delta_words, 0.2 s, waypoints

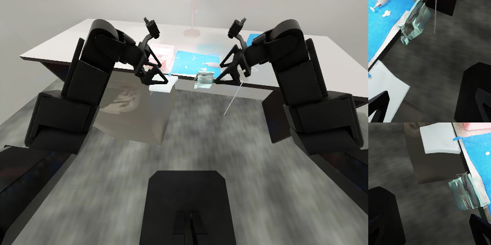R 137 237 353, -66 70 25, 34 -1 94, 99. L -84 239 354, 67 71 24, 33 1 -94, 99. Base. Camera 376, 0 86 50, 100 0 0

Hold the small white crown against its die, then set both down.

R right 0 L right 0 tipaway 0 B510500500
